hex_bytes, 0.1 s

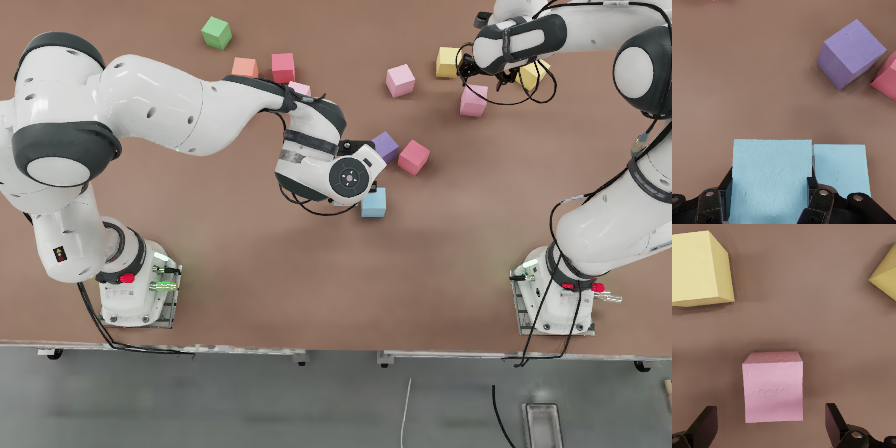R 392 1057 805, 1 100 1, 98 0 -18, 86. L 18 1036 484, 0 93 37, 100 0 -1, 53. Camera 1156, -1 94 35, 100 1 0

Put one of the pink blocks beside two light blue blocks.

800800800800800800000800800800800800800895
